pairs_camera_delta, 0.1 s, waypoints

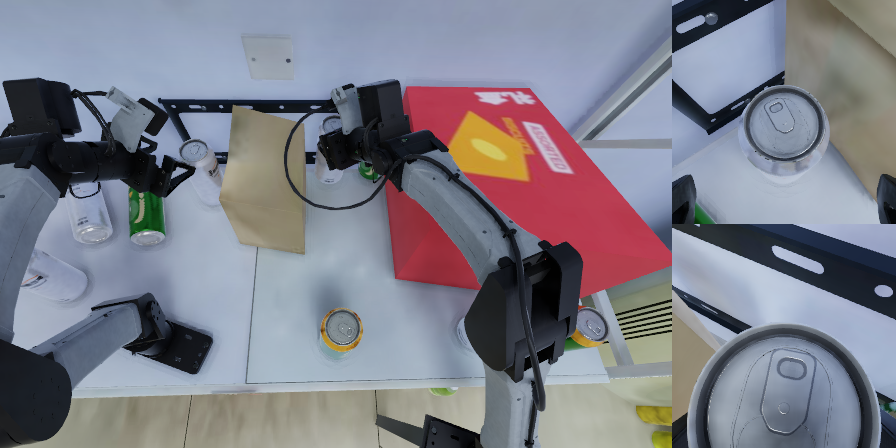R 0 -169 682, -47 -28 84, 84 -44 32, 66. L -298 -118 601, 37 -22 90, 83 51 -22, 92. Camera 693, 6 -45 -89

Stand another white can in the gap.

R: position x=-7 y=-13 z=+32 rotation rx=+0.0 ry=+0.4 rz=+0.2 grip=-40 | L: position x=+5 y=+0 z=+38 rotation rx=+1.0 ry=-0.2 rz=+0.0 grip=+1
